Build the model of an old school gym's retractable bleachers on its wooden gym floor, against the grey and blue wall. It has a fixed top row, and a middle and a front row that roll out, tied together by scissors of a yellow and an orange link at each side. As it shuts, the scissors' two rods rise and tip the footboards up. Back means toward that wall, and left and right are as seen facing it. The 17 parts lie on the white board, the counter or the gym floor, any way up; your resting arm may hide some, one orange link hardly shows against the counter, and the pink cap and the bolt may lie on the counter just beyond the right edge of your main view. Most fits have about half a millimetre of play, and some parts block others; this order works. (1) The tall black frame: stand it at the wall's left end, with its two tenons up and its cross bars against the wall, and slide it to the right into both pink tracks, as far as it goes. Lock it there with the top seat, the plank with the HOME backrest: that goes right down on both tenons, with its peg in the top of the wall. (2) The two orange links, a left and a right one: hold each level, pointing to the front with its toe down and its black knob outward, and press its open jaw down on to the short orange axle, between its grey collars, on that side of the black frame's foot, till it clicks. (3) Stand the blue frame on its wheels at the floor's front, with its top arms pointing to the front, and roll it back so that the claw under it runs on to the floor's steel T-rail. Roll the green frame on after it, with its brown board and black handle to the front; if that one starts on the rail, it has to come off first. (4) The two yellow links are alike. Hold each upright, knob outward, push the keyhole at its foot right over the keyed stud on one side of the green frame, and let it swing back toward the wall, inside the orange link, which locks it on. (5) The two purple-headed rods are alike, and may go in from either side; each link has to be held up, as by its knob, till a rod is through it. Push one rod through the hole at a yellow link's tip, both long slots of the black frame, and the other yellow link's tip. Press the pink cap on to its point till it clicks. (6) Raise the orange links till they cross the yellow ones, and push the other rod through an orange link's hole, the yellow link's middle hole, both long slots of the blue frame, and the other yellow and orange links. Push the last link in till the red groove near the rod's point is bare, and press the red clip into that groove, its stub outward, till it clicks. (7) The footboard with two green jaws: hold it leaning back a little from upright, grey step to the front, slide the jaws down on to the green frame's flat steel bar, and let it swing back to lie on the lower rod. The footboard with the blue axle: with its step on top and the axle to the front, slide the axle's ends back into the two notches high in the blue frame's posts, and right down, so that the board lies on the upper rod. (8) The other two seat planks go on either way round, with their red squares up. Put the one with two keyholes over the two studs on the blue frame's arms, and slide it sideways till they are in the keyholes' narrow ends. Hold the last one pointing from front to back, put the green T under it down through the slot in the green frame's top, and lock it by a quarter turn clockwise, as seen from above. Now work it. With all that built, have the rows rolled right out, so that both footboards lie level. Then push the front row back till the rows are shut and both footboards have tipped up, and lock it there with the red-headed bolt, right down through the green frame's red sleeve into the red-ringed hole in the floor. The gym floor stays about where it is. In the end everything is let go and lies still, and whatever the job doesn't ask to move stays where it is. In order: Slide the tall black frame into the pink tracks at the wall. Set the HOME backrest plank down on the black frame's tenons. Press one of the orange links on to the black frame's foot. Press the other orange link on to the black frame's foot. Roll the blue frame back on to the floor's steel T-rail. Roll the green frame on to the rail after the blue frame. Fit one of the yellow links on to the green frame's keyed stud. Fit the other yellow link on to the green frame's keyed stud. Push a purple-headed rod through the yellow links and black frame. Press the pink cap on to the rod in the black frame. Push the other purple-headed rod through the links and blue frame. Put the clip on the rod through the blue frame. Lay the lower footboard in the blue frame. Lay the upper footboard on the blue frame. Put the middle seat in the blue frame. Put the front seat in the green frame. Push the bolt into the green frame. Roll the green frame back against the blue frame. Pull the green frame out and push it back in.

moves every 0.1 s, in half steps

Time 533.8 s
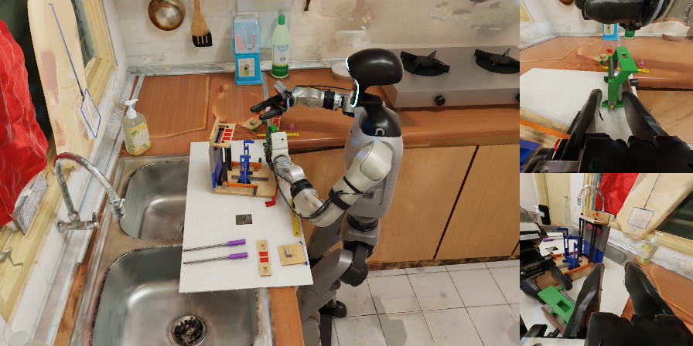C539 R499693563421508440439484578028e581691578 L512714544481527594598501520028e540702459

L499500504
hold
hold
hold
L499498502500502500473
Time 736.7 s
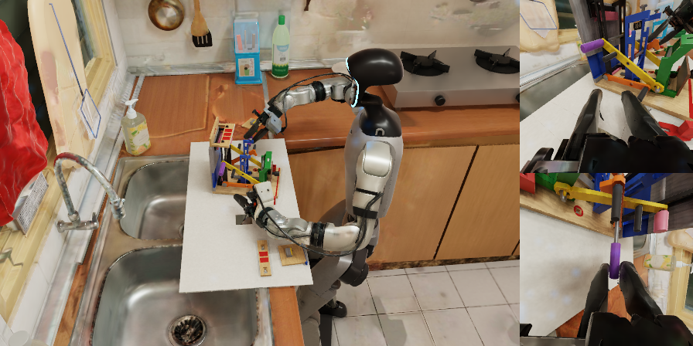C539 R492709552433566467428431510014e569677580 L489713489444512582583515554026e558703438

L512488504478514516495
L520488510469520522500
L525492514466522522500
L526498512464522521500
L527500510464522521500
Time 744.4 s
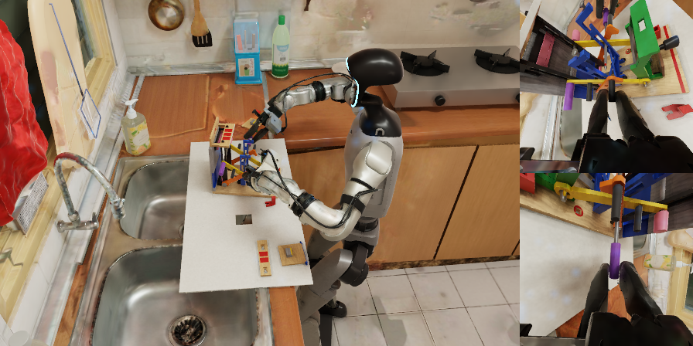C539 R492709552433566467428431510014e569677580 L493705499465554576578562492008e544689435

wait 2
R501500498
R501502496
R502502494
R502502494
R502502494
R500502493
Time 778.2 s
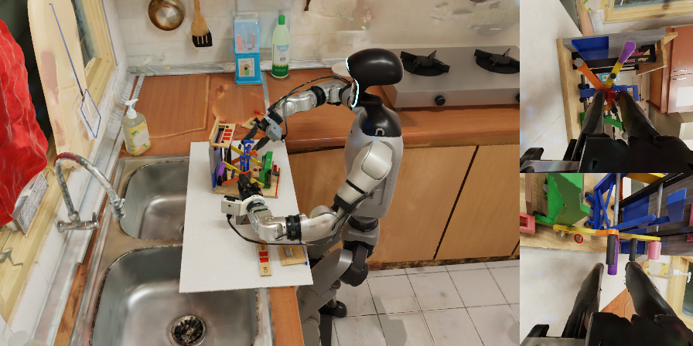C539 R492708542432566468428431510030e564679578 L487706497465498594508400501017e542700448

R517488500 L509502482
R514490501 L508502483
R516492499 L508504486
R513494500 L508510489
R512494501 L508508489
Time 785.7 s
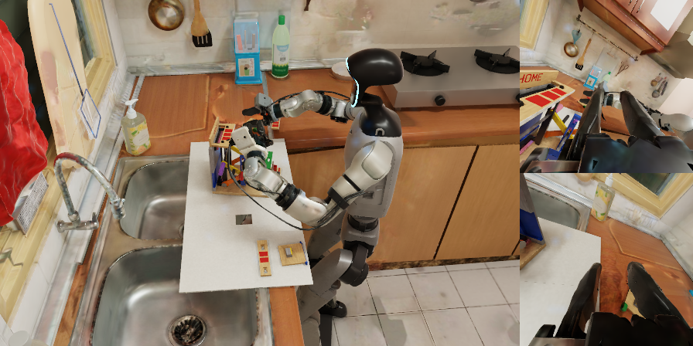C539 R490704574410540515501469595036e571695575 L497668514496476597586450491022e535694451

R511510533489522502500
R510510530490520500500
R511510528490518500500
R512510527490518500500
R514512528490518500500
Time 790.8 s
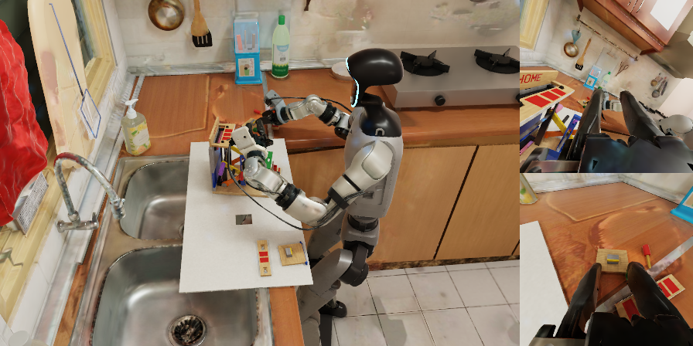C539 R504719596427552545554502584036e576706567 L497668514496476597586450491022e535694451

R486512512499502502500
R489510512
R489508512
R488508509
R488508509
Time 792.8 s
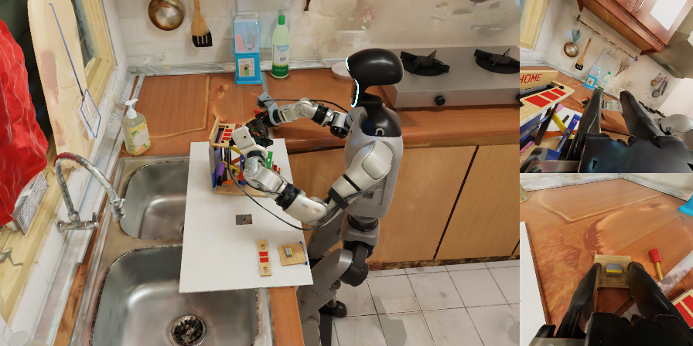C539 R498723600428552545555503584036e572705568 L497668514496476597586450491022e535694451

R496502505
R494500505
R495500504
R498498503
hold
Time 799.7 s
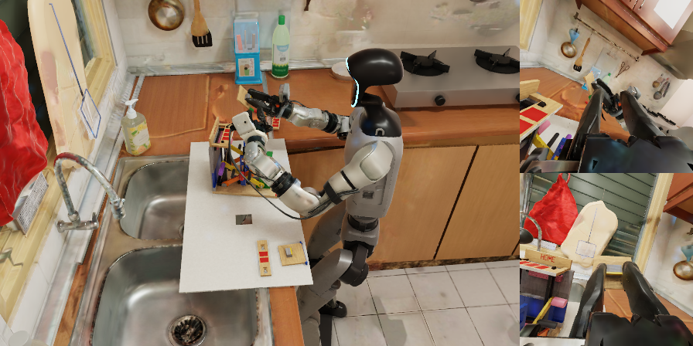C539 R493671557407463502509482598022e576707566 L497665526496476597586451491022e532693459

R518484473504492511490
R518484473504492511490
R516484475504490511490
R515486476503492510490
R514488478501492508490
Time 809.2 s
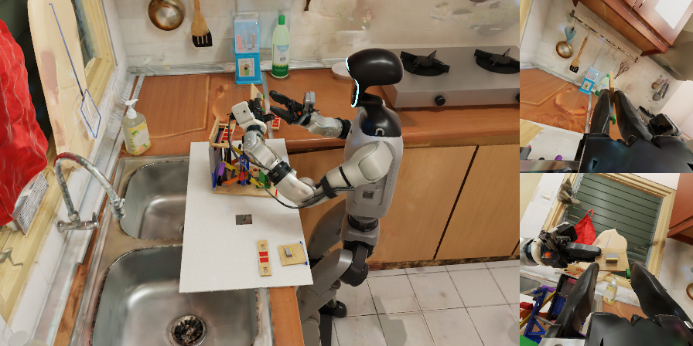C539 R509669545416447485498476597043e589709564 L497663536498475597586450489005e529691466

R504500498
hold
hold
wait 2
R500514500501496496500
R498526499500494493500
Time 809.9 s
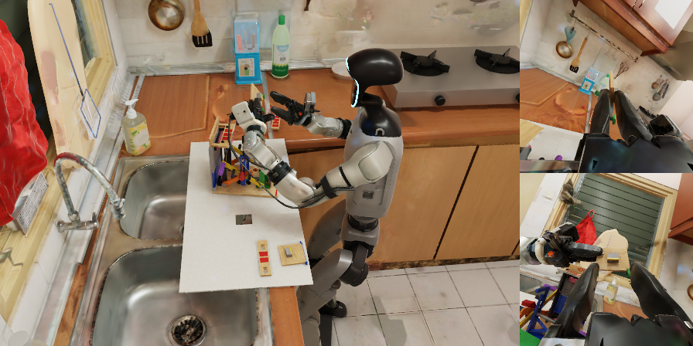C539 R510669544416448484497475597043e589709564 L497663536498475597586450489005e529691466

R497534500497492490500
R494536501496492489500
R494538498496492489500
R494538498496492489500
R496528499496494492500
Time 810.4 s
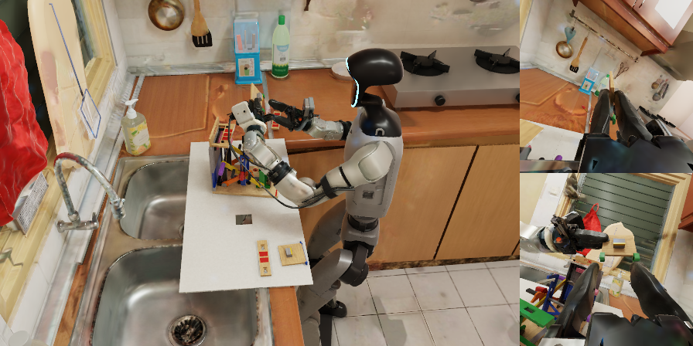C539 R509676544414453479490476597043e592709564 L497663536498475597586450489005e529691466

R496528499496496492500 L502506494498502503496
R496530499497496490500 L504510488498502506496
R496538499497496488500 L505516484496502509496
R497538498498496486500 L505518484496500509496
R495538496498496486500 L505518484494500511496
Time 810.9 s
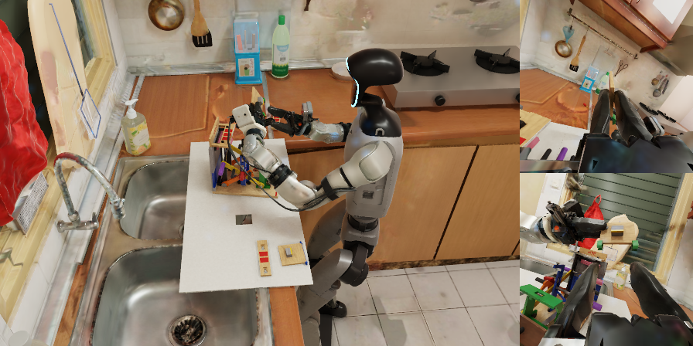C539 R509683544411460477486478596043e594709563 L498664533500476597588454488005e530691463

R495538496498496486500 L505518484496502509496
R494540498498496486500 L505518484496502509496
R497534498498496489500 L504516485497502508496
R498534499498498489500 L502516484496500509496
R500536497498498486500 L502518481493500510496
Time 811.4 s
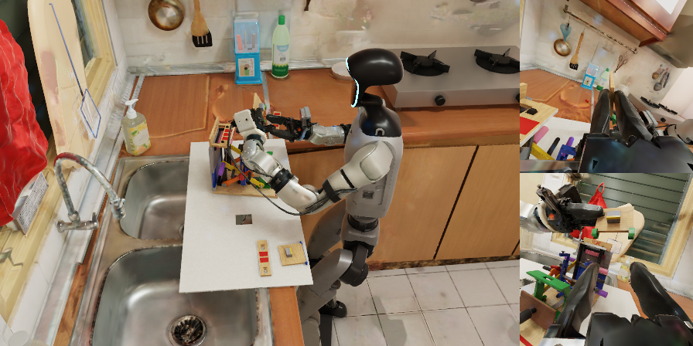C539 R509690543409467475482479596043e595709563 L499667529503479598590459488005e531692460

R500538497498498486500 L503520480493502510496
R501540496498496486500 L503520480493502510496
R500542497499496484500 L502520481494502508496
R502540497498498486500 L500520480494502508496
R502538497500498487500 L501520478493502510496
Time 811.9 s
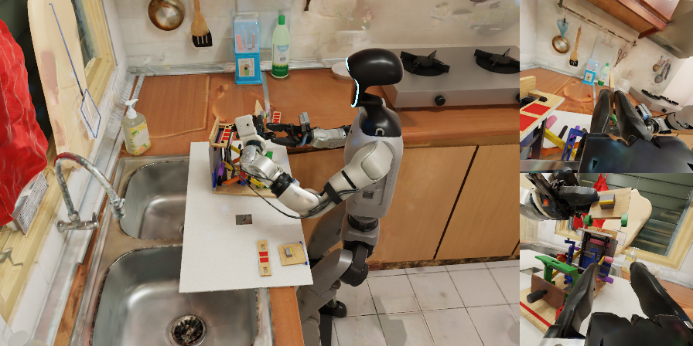C539 R509697542407476474478481596043e597708563 L500670524507483598593465487005e531691456

R502534497498498489500 L499518482492500507496
R502532497501498488500 L497520480494500505496
R504534498500498487500 L500520480495500506496
R506538499501498486500 L498524476494500508496
R506542499502498484500 L498524476493500510496
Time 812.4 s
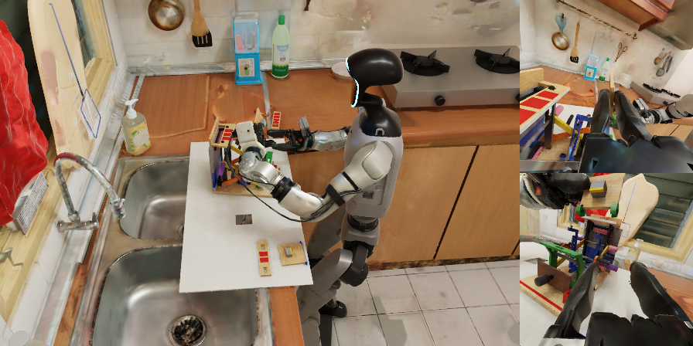C539 R510704542405483472475482595043e598708563 L500674520509488599594469487005e532691452

R506542499502498484500 L498522476493500510496
R506542499502498484500 L496524475492498507496
R506542499501498486500 L495524474492498507496
R506530499501498488500 L496518482495500506496
R503518500499498494500 L496520485495498506496
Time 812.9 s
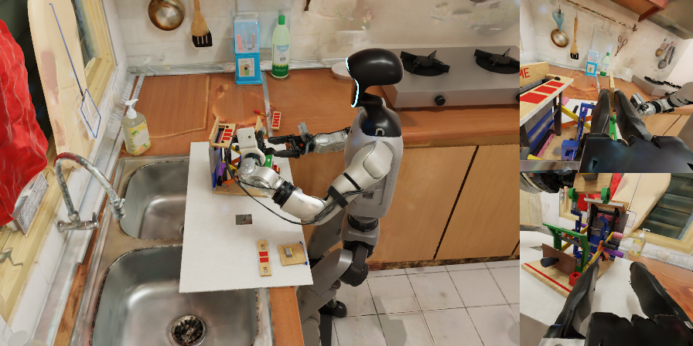C539 R511711542405492470472482594043e599707563 L500677515511492599596474488005e534691449

R501508498 L495526484495496506496
R500506500 L496528482494496508496
L496524485493498510496
L496524485494498508496
L495524486494496508496
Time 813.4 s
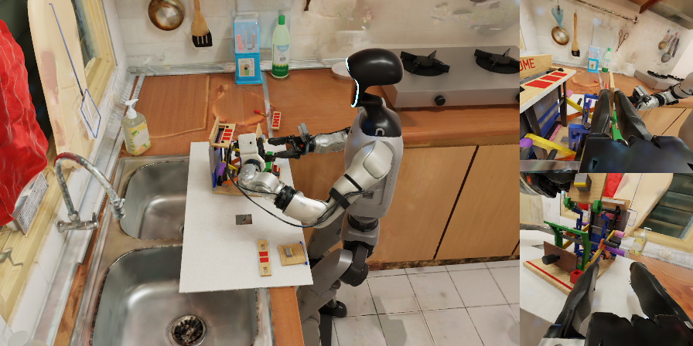C539 R511711541405493470472482594043e600707563 L500682512510496599597479489005e535692448

L495522486495496506496
L497520488495496506496
L496518489495498504496
L496514492495498504496
L496514495
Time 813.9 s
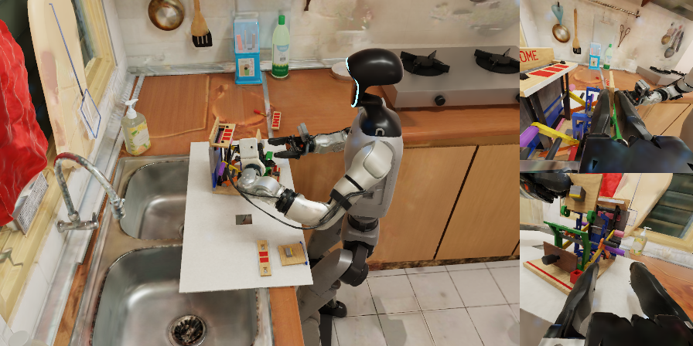C539 R511711541405493470472483594043e600707563 L499685511509499600598482490005e536692447

L496514495498498499496
L496516495
L497516498
L498514499498498496496
L498514499
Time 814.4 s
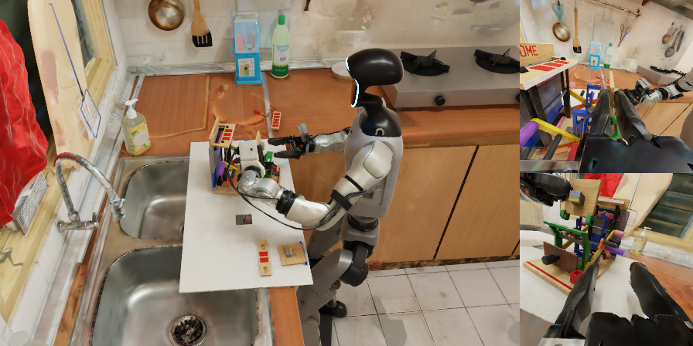C539 R511711541405493470472483594043e600707563 L499686510509499600598481491005e536693447

L497514498
L497514498
L497514498
L500512497500498497496
L498512499
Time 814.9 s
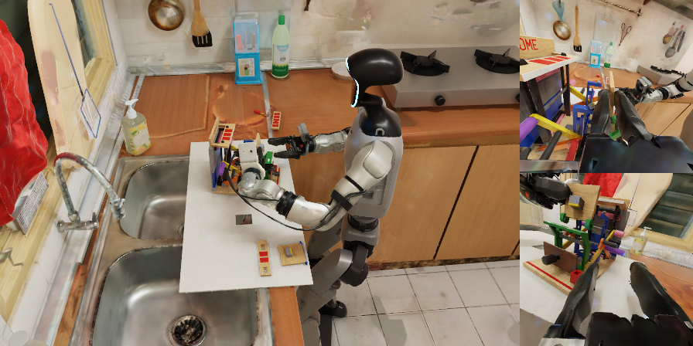C539 R511711541405493470472483594043e600707563 L499688510509499600597479491005e537693447

L498512499
L498510499500498497496
L497512498
L498512499
L498512499498500496496
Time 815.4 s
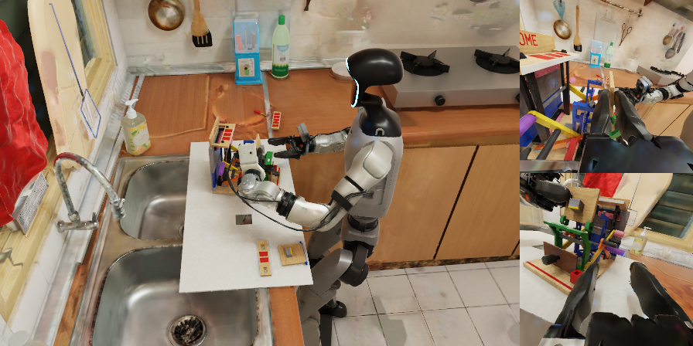C539 R511711541405493470472483594043e600707563 L499689510509499600597478491005e537694447

L498512499
L498510499
L498506499
L498504499
L498504499
L498504499
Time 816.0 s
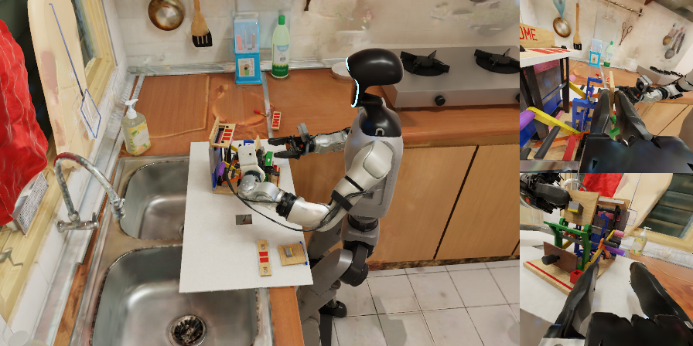C539 R511711541405493470472483594043e600707563 L499690510509499600597477491005e537694447

hold
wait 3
L502504501
L504508501
L504510501
L504510501
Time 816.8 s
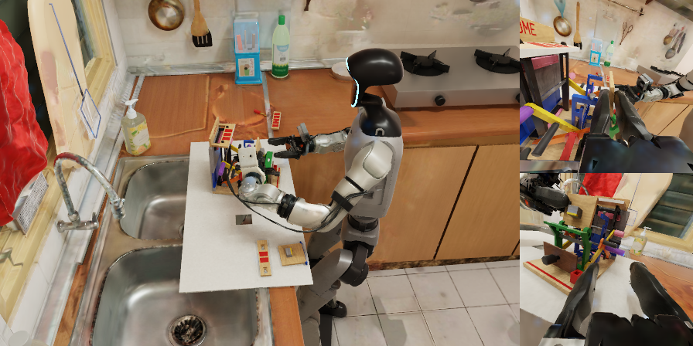C539 R511711541405493470472483594043e600707563 L499691510508499600597477492005e538695447

L502504501
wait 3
L502502501
L503504502
L503504502
L502506501
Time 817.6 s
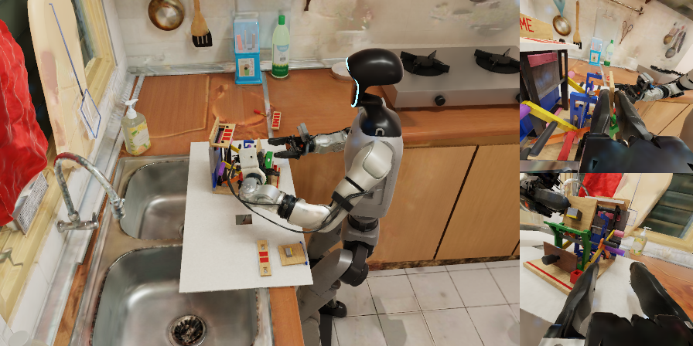C539 R511711541405493470472483594043e600707563 L500692510509499600597477491005e538695447

L502508501
L502510501
L503510500
L503510500
L503512500
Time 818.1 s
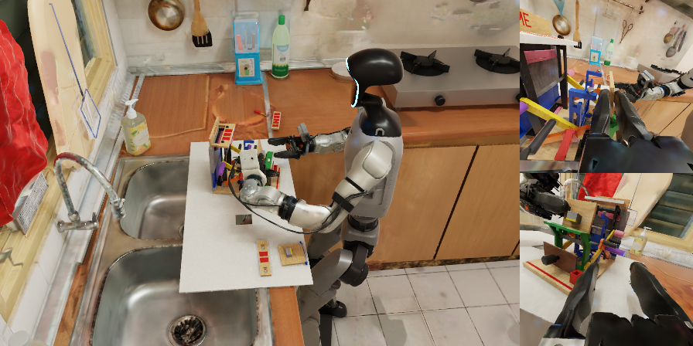C539 R511711541405493470472483594043e600707563 L500694510509499600597477491005e539696447

L503512500
L503512500
L503512500
L503510500
L502510501
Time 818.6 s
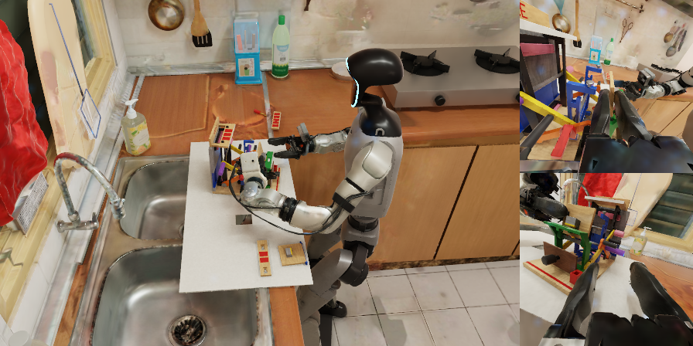C539 R511711541405493470472483594043e600707563 L501696510509499600597477491005e539697447

L502506501
L500504500
L502504501
L500504500
L502504501
L502504501
L500504500
L502504501
hold
L500500500
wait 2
L500498500
L498498499
L500496497
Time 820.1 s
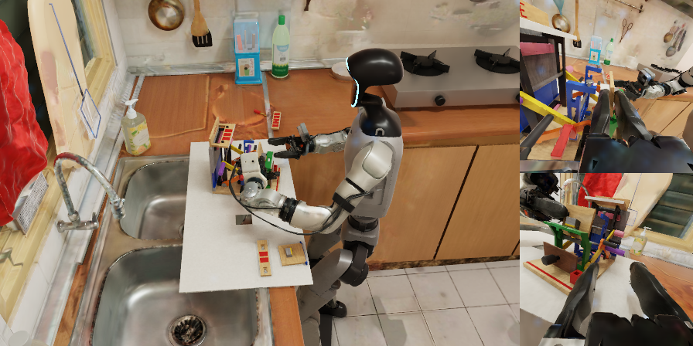C539 R511711541405493470472483594043e600707563 L501696510509499600597477491005e539697448

L498494496
L498494496
L498494496
L498494496
L498494496
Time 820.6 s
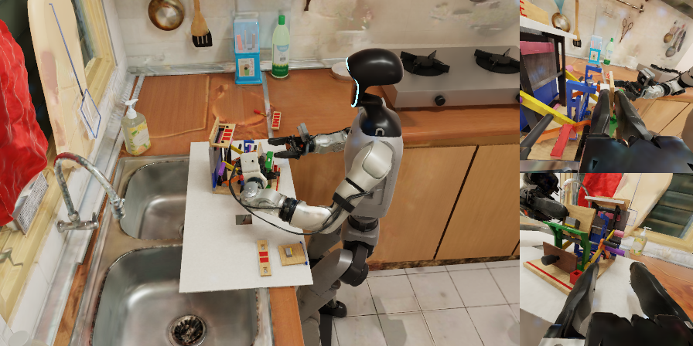C539 R511711541405493470472483594043e600707563 L501696510509499600597476491005e539697448

L498494496
L497494498
L498494499
L498494499
L498496499
L498496499
L496496499500500497496
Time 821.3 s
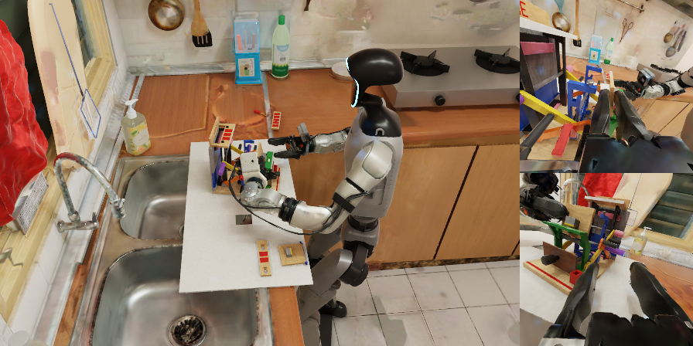C539 R511711541405493470472483594043e600707563 L501696510509500600597476491005e539696447

L493496500500500490496
L493500500499498484496
L493504500499498482496
L494504501498500489496
L496502499498500493496
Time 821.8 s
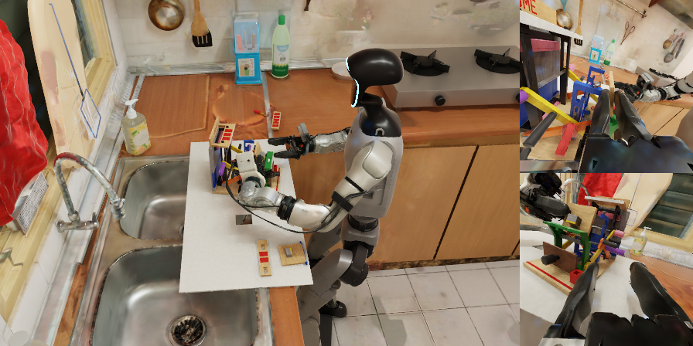C539 R511711541405493470472483594043e600707563 L499695510508499600595469492005e538695448

hold
L500504500
L500504500
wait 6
L502502501502498507496
L504502501503496512496
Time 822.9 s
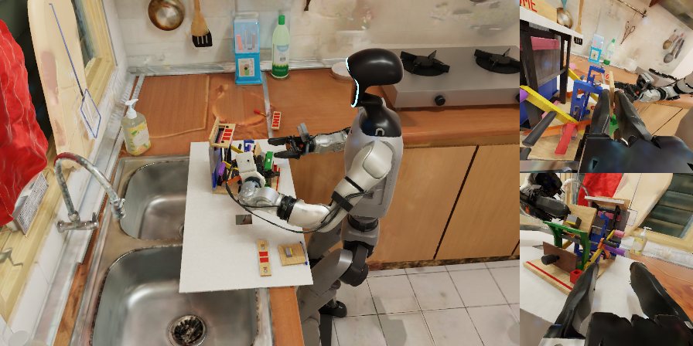C539 R511711541405493470472483594043e600707563 L499695510509500600594468492005e538695448

L507504500502496514496
L507502500502498514496
L504502501501498508496
L502504501
L502504501
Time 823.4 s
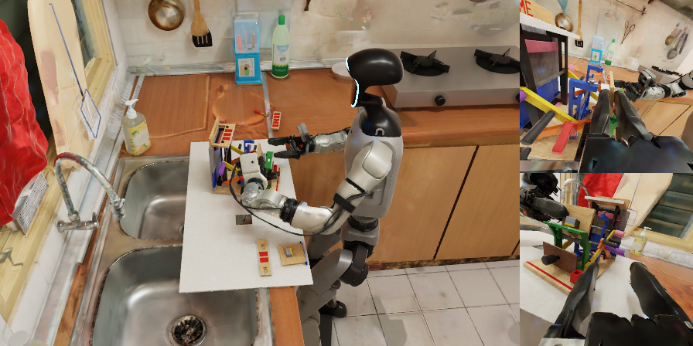C539 R511711541405493470472483594043e600707563 L500696510507499600596475493005e540697447

hold
hold
hold
hold
hold
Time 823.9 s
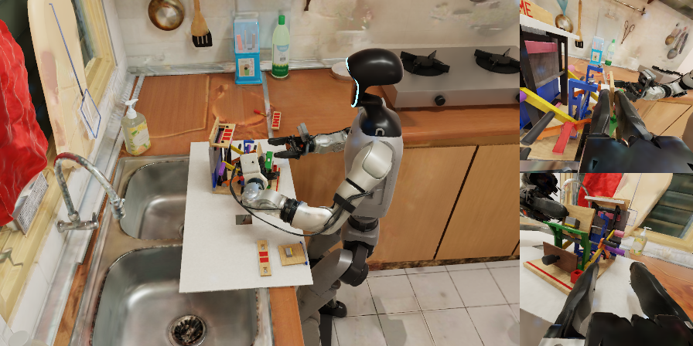C539 R511711541405493470472483594043e600707563 L500696510507499600597475493005e540697447

hold
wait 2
L499504502499502492496
L494504501498502483496
L492504501497500478496
L492506501496500475496
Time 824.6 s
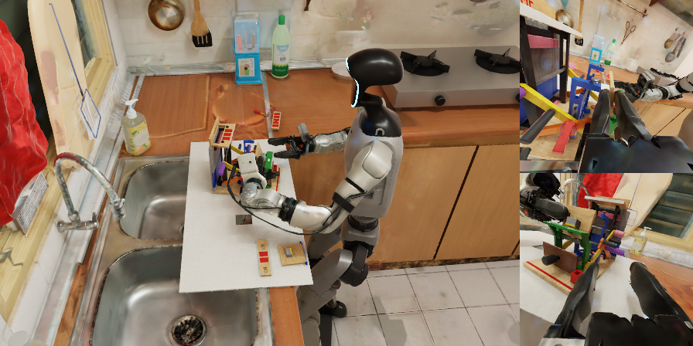C539 R511711541405493470472483594043e600707563 L500696510507499600595468493005e539696448

L492506501496500475496
L492506501496500475496
L492506501496500475496
L492506501498500473496
L493506500499500482496
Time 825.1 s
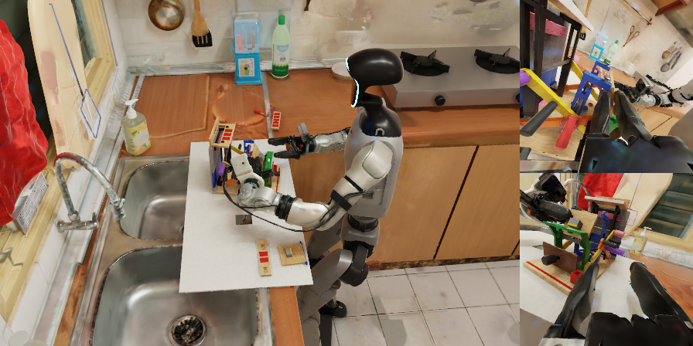C539 R511711541405493470472483594043e600707563 L498697510507500600588453494005e537695449

L497504500500500490496
hold
hold
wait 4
L498500499498500499514
L498498499498500499509
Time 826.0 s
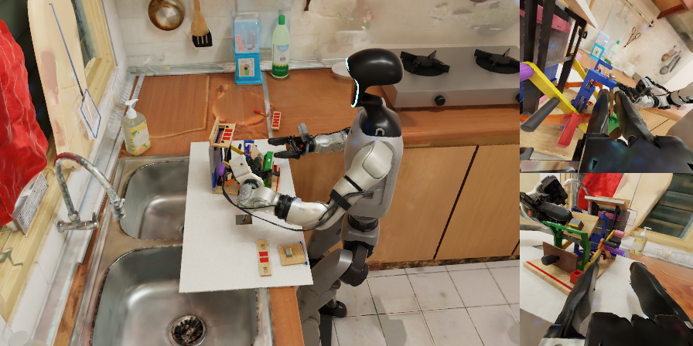C539 R511711541405493470472483594043e600707563 L498698510507501600586449495011e536694449

L498494499500500500506
L497488498
L498488499
L498488499
L498488499
L498488499
L497488500
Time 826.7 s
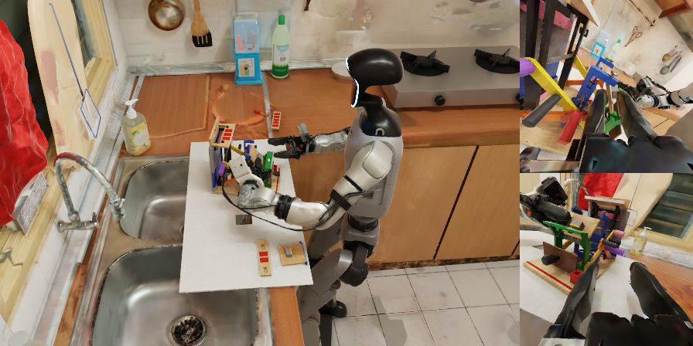C539 R511711541405493470472483594043e600707563 L497699510507502600586448495014e536694449

L499490502
L500492500
L500496500
hold
hold
